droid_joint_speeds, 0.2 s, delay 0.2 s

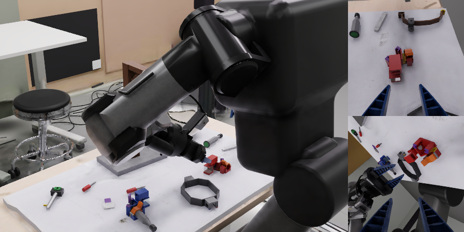R joints -20 -62 23 -67 -123 86 -73, 282 -252 158, -8 84 -53, -59 -47 -66, 38. L joints -42 38 -69 -93 -88 -29 -31, 278 -81 81, -1 -81 -59, -100 2 -1, 39. Camera -554 884 768, 65 -65 -40, -71 -70 0

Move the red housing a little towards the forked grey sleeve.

[0.00, 0.00, 0.00, 0.00, 0.00, 0.00, 0.00, 0.62, 0.01, 0.01, -0.02, -0.02, 0.01, 0.06, 0.01, 0.61]
